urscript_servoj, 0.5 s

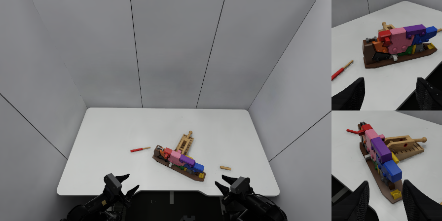R joints 35 14 -16 5 35 -6, 133 -199 212, 70 55 -46, 62 -79 0, 35. L joints -30 9 -16 -16 38 20, 124 185 217, 65 -62 -44, -69 -73 0, 56. Camera -101 59 970, 63 -2 -77, 0 -100 2
servoj([0.6189, 0.2397, -0.2773, 0.0889, 0.6187, -0.1108]) # right
rq_move(165) # right
servoj([-0.5164, 0.1633, -0.2772, -0.2849, 0.6614, 0.3412]) # left
rq_move(112) # left

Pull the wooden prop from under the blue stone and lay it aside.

servoj([0.6433, 0.2297, -0.2795, 0.0508, 0.6047, -0.0660]) # right
rq_move(111) # left
